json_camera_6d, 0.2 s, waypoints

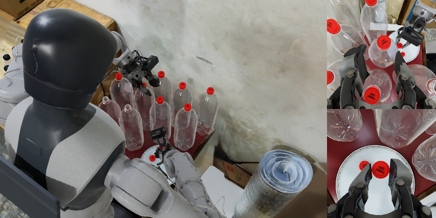R -9 178 1404, -28 -15 95, 92 -33 22, 29. L -45 -80 1268, 68 69 23, -54 69 -48, 43. Camera 1356, 0 -57 -82
{"right": {"position": [-0.009, 0.178, 1.404], "rotation": [-0.280, -0.932, -0.233, 0.917, -0.331, 0.222], "gripper": 0.029}, "left": {"position": [-0.045, -0.080, 1.268], "rotation": [0.493, -0.200, -0.847, -0.538, 0.695, -0.477], "gripper": 0.043}}

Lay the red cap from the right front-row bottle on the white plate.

{"right": {"position": [-0.006, 0.186, 1.423], "rotation": [-0.272, -0.933, -0.236, 0.921, -0.323, 0.216], "gripper": 0.000}, "left": {"position": [-0.045, -0.079, 1.271], "rotation": [0.510, -0.198, -0.837, -0.525, 0.699, -0.485], "gripper": 0.043}}
